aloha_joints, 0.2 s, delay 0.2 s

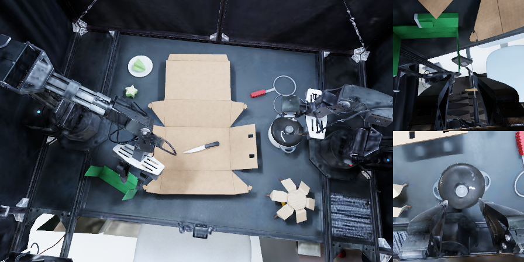R joints -17 -36 49 3 67 -17, 44 -278 135, 1 16 -99, 100 -1 0, 51. L joints -12 -2 33 -41 72 -63, -198 225 129, -60 25 -76, -39 -92 0, 36. Camera -243 30 897, 29 2 -96, 10 -99 1
[-0.207, -0.035, 0.569, -0.722, 1.253, -1.105, 0.56, -0.294, -0.634, 0.854, 0.059, 1.172, -0.305, 0.79]

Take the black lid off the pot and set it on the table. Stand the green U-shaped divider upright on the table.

[-0.279, 0.002, 0.651, -0.775, 1.139, -1.042, 0.56, -0.292, -0.572, 0.979, 0.062, 0.989, -0.318, 0.78]
